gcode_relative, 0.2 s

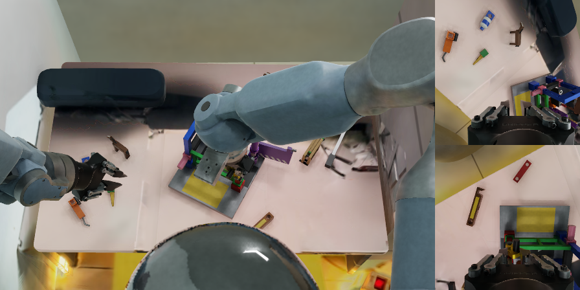R 458 -79 129, 12 -9 -99, 57 82 -1, 20. L 447 155 174, 25 -44 -86, 64 -59 49, 20. Camera 5 8 1215, 43 -5 -90, -11 -99 0

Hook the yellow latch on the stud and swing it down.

T1 G91 G1 X0.4 Y-0.7 Z-3.4 A0.0 B0.0 C0.0 S0.0
T2 G91 G1 X0.0 Y0.0 Z0.0 A0.0 B0.0 C0.0 S21.8
